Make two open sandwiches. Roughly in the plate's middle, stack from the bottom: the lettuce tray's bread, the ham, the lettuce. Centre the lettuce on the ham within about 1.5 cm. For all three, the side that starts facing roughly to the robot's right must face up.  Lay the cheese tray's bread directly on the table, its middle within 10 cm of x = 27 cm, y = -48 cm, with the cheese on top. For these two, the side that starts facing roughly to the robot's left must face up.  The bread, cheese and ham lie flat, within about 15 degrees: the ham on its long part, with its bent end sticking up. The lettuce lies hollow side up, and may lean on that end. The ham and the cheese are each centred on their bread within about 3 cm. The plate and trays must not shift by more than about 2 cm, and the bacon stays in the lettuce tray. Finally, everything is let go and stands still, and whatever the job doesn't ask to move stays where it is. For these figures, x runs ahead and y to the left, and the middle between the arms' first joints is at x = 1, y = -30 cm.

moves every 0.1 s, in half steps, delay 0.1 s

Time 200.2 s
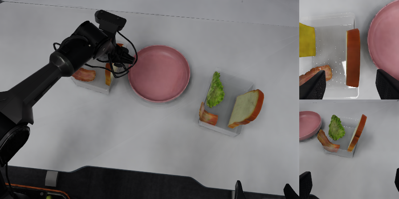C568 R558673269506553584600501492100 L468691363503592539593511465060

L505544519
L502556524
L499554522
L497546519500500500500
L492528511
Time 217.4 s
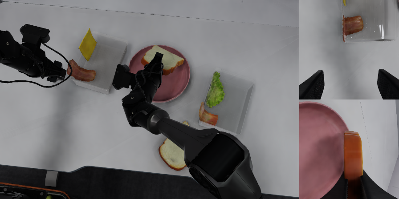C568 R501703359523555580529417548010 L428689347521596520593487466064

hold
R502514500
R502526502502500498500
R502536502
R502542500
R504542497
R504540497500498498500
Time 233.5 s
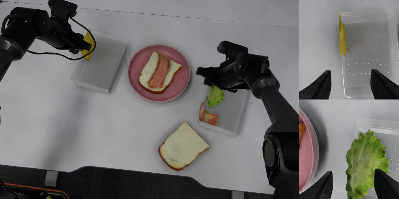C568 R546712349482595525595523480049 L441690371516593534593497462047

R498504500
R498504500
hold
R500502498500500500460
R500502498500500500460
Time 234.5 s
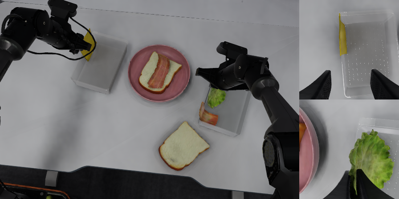C568 R545712349481595525595524480006 L441690371516593534593497462047

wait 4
R500484500
R500468500
R500424498500498498495
R498382498
R470388502510476474495
R444416502517454451495
R426458503523438434495
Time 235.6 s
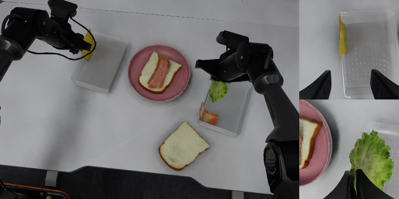C568 R538697349491596527599510498006 L441690371516593534593497462047

R422482504524434428495
R425496509526434427495
R423506515528434427495
R422516518530432429495
R418522518530430429495
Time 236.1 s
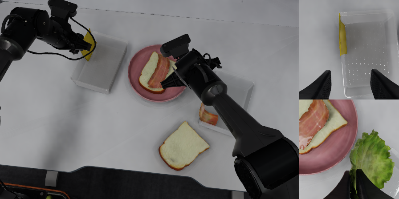C568 R522698349517589543584464540006 L441690371516593534593497462047

R416528517528430431495
R414530517530428433495
R417530516529430439495
R419528516528432443495
R437520513522450458495
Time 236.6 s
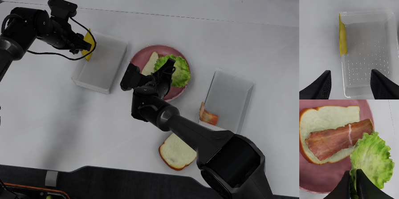C568 R504707351524569568531428562006 L441690371516593534593497462047

R453512511518464471495
R477500509512482484495
R491494507507492493495
R499492506
R501492504
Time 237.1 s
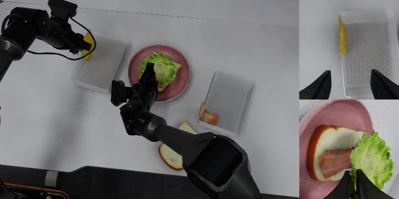C568 R498709352520562576511422561006 L441690371516593534593497462047

R501492504
R499494504
R501494504
R500496502
hold
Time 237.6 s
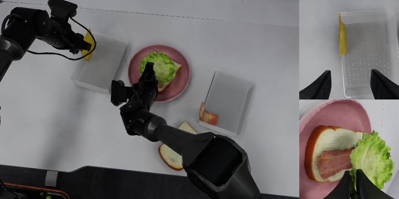C568 R498709352520561577510421560006 L441690371516593534593497462047

hold
hold
R503510504
R505522509
R508536513
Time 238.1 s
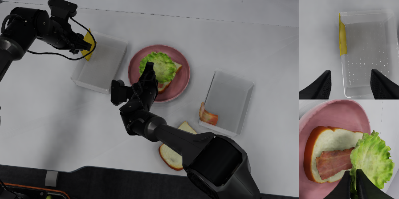C568 R498709353520561577511421560006 L441690371516593534593497462047

R509546517
R511544517
R513540516498500498495
R510532515
R510530515
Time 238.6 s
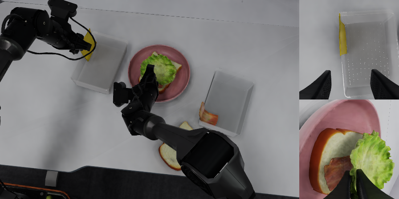C568 R499718355520561577509421561006 L441690371516593534593497462047

R508518511
R505508509
R503502506
R503502506
R503502506
R503502506
R503500504
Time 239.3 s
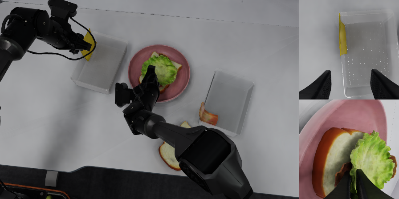C568 R500720356520561577509421561006 L441690371516593534593497462047

hold
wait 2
R499494492500500500514
R495488482500500500513
R492480473500500500509
R492472463
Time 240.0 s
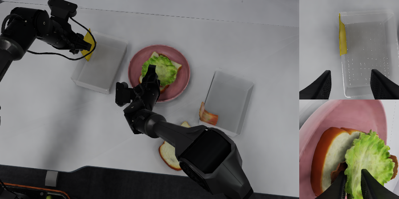C568 R500719356520561576509421561017 L441690371516593534593497462047

R490460459
R490454461
R517438451495508505500
R545424439487518510500
R592428426477534522500
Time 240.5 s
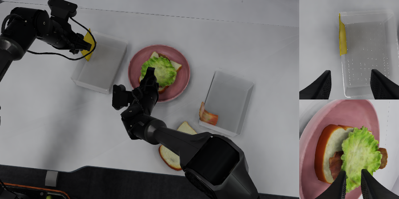C568 R501710348520563575515423562017 L441690371516593534593497462047

R625440419470548531500
R647454413470558541500
R655462412470564545500
R651462411473568552500
R647462412478570556500
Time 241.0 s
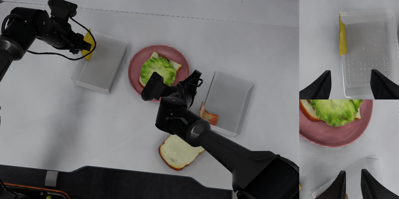C568 R529697334525581553560444558017 L441690371516593534593497462047

R643462412485574561500 L502510512
R639464413491576562500 L502518524498498500500
R623466419499574559500 L503540550
R608470425502572554500 L504560570494498499500
R575478444504554542500 L503560564
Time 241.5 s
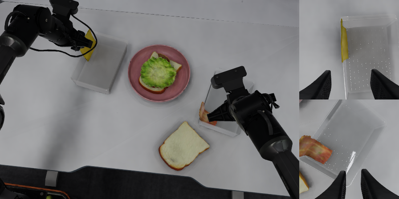C568 R561687318513592537598483507017 L441696379516593533593497463047

R549486460504536530500 L503548550
R519496475502516516500 L502528528
R502500484501504508500 L502514514
R492502489 L501508506
R493502491 L501506504
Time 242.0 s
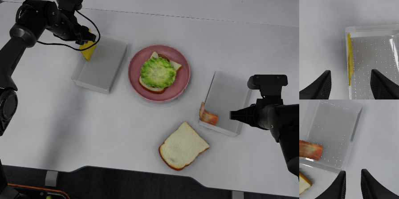C568 R566686315510592537599491494017 L441700384516593532593496464047

R493500493 L500506502
R493500493 L502508502
R493500495 L502508502
R495500497 L500506502
hold
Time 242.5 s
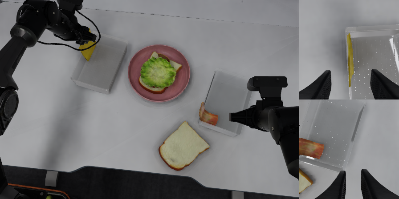C568 R566686314509592538600492496017 L441701384516594531593496464047

hold
hold
hold
R500500500500500500540 L503514504
R500500500500500500540 L505528509
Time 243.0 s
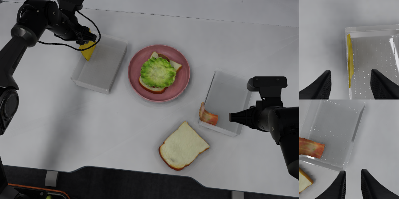C568 R566686314509592538600492496042 L442702384516594531593496464047

R500500500500500500528 L509546517
R500502500500500500508 L512556525
L512550525
L511538523
L508518515
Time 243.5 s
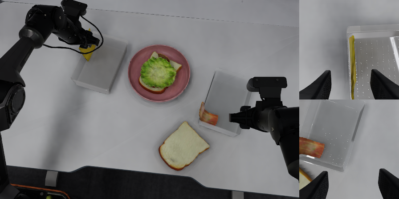C568 R566686314509592538600492496059 L442712387516594529593496464047

L508504511
L507498507
L507496507
L507496505
L507496505
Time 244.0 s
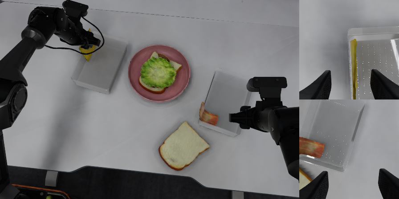C568 R566686314509592538600492496059 L442713387516594530593496464047

L507498503
L506498501
L504498501
hold
hold
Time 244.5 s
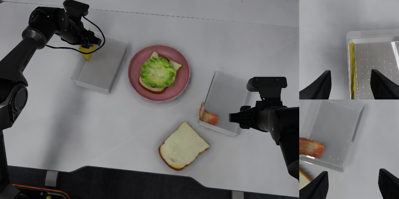C568 R566686314509592538600492496059 L443712388516594531593496464047

L500500500500500500460
L500500500500500500460
L500500500500500500467
L500500500500500500487
hold
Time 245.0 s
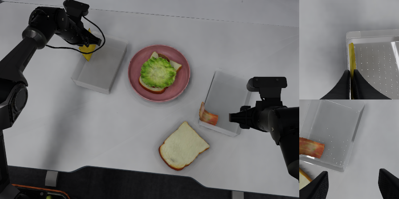C568 R566686314509592538600492496059 L443712388516594531593496464002

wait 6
L500486500
L500472498
L499432496
L499398494
L525390462509518505498
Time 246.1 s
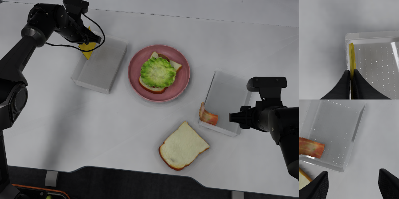C568 R566686314509592538600492496059 L444703388517593531593495463002

L550402430518536511498
L578440399527556516498
L595470389535568519498
L598486386543574518498
L599488388549578517498
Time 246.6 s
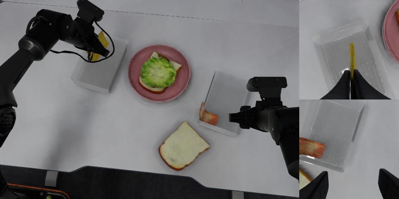C568 R566686314509592538600492496059 L462693367524588540570513429002

L597490391553578514498
L599492390554578512498
L599498390556578510498
L599504390556578510498
L599510390556578508498
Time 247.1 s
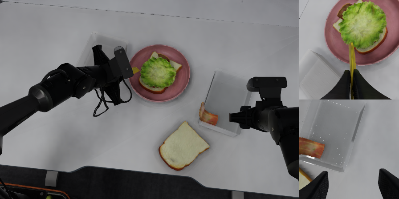C568 R566686314509592538600492496059 L483695342545574550520546413002

L601514388553576506498
L601518388553574504498
L601522388553574502498
L599532388553572500498
L598542384551570501498
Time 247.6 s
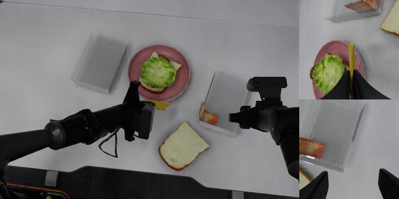C568 R566686314509592538600492496059 L504700319569558543477574436002

L591542391548562499498
L582536399544556496498
L560526426534540495498
L541518447523528494498
L520510473512516496498
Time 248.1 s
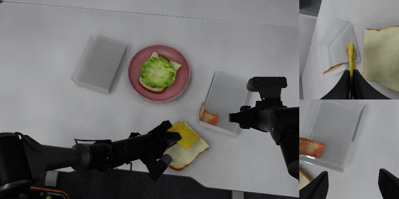C568 R566686314509592538600492496059 L518707303582548532463586465002

L508506487506508499498
L501504494
L499502496
L499502496
L499502496
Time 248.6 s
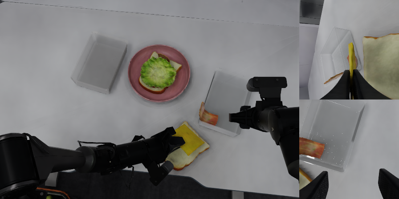C568 R566686314509592538600492496059 L519707301583547531462587469002

L499502496
L499502496
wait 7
L500510500
L498518500500500498498
L498526500
L498528500500498498498
L498526502
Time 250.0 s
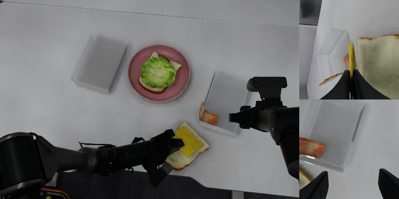C568 R566686314509592538600492496059 L519711301583547530463587469002

L498524500
L498514502
L499506504
L499500506
L499498506
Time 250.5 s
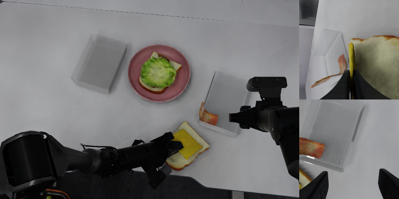C568 R566686314509592538600492496059 L518714300583546530463587469002

L499498506
L499498506
L499500504
hold
L493504497500498498540
L488510490500498498540
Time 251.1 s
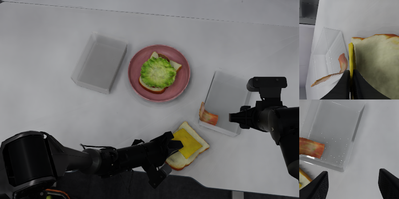C568 R566686314509592538600492496059 L518714301583546531464588468013

L481516483500500500535
L476520477500500500515
L474514474
L474508474
L476482475
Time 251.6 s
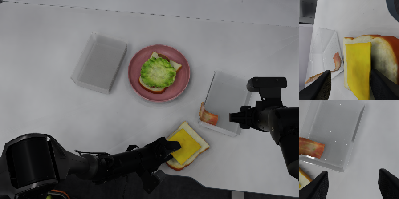C568 R566686314509592538600492496059 L513717296583546531464588468047

L479458479500500502500
L481422479
L479404479
L479422481
L484446484498502502500
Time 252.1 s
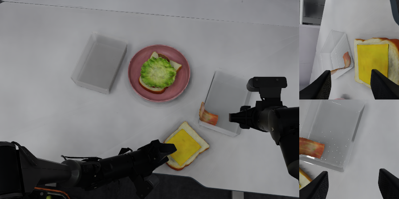C568 R566686314509592538600492496059 L510702293584544532465588469047

L488476490
L491492493
L495498495
L497500494
L497498494
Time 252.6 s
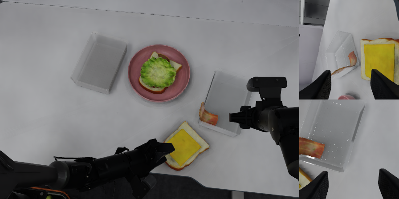C568 R566686314509592538600492496059 L509700293583545532465588469047

L497498494
L497500496
hold
hold
hold
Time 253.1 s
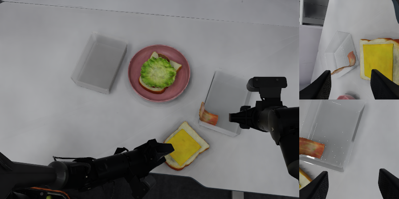C568 R566686314509592538600492496059 L508700292583546532464588468047

hold
hold
hold
hold
hold
